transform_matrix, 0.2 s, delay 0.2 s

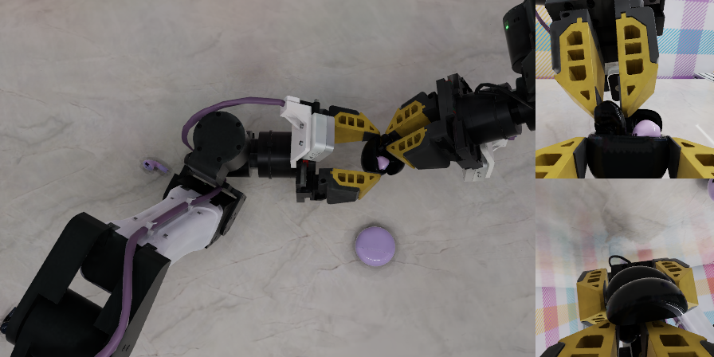R 412 -175 106, 2 82 -58, -98 13 16, 15. L 402 -149 83, -14 -99 7, -99 14 4, 49. Camera 180 -3 780, 28 -3 -96, -10 -100 0
right matrix: -0.203 -0.979 0.018 0.412 -0.561 0.131 0.817 -0.175 -0.803 0.156 -0.576 0.106; gripper: 0.015
left matrix: 0.053 -0.989 -0.141 0.402 0.065 0.145 -0.987 -0.149 0.996 0.043 0.072 0.083; gripper: 0.049

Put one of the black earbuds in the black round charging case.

right matrix: -0.202 -0.979 0.019 0.412 -0.558 0.131 0.819 -0.175 -0.805 0.155 -0.573 0.106; gripper: 0.003
left matrix: 0.053 -0.988 -0.142 0.401 0.067 0.146 -0.987 -0.151 0.996 0.043 0.074 0.084; gripper: 0.006
